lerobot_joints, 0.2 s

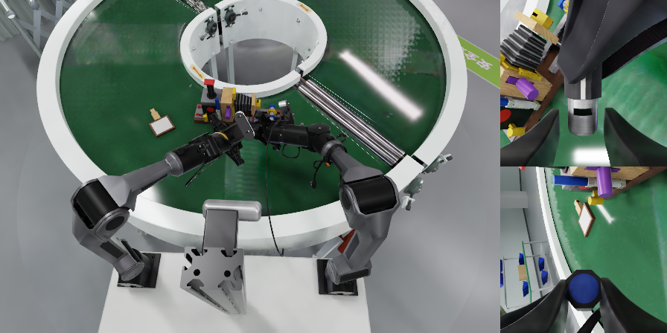R joints 17 103 -64 90 47 -28, 384 -22 168, 35 85 -39, -9 -39 -92, 25. L joints -45 96 -72 32 34 -3, 364 23 160, 65 -24 -72, -71 -53 -47, 35. Camera -145 -39 921, 47 1 -88, 4 -100 1
{"right_j1.pos": 17.0, "right_j2.pos": 103.1, "right_j3.pos": -63.6, "right_j4.pos": 89.5, "right_j5.pos": 46.7, "right_j6.pos": -28.3, "right_grip.pos": 25, "left_j1.pos": -44.9, "left_j2.pos": 96.1, "left_j3.pos": -71.5, "left_j4.pos": 31.9, "left_j5.pos": 33.5, "left_j6.pos": -3.1, "left_grip.pos": 35}

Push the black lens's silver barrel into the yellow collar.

{"right_j1.pos": 17.0, "right_j2.pos": 103.1, "right_j3.pos": -63.6, "right_j4.pos": 89.5, "right_j5.pos": 46.7, "right_j6.pos": -28.3, "right_grip.pos": 0, "left_j1.pos": -46.8, "left_j2.pos": 90.2, "left_j3.pos": -70.0, "left_j4.pos": 30.4, "left_j5.pos": 37.7, "left_j6.pos": -2.5, "left_grip.pos": 36}
